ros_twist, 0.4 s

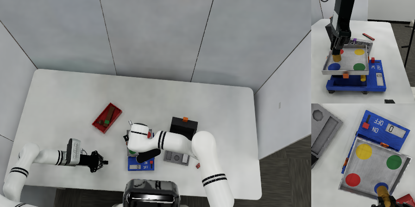R 365 92 154, 26 15 -95, -49 87 0, 15. L 239 206 121, 6 -77 -64, -100 -7 0, 2. Camera 53 -22 1323, 37 2 -93, 6 -100 0

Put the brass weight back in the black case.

right_twist: {linear: {x: -0.037, y: -0.115, z: 0.006}, angular: {x: 0.01, y: 0.00, z: -0.36}}
right_gripper: {position: 0.000}
left_twist: {linear: {x: 0.000, y: 0.000, z: 0.000}, angular: {x: 0.00, y: 0.00, z: 0.00}}
left_gripper: {position: 0.002}
